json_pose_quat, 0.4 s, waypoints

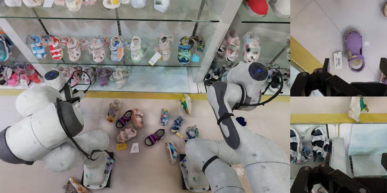R 347 -364 405, 48 0 -87, 1 100 0, 88. L 334 507 177, 10 10 -99, -78 62 -2, 88. Camera -192 9 1108, 54 1 -84, 3 -100 0
{"right": {"position": [0.347, -0.364, 0.405], "rotation": [0.250, 0.003, 0.968, 0.001], "gripper": 0.088}, "left": {"position": [0.334, 0.507, 0.177], "rotation": [0.069, -0.435, 0.898, 0.022], "gripper": 0.088}}

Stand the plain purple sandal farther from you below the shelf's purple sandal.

{"left": {"position": [0.338, 0.553, 0.086], "rotation": [0.042, -0.514, 0.857, 0.024]}}
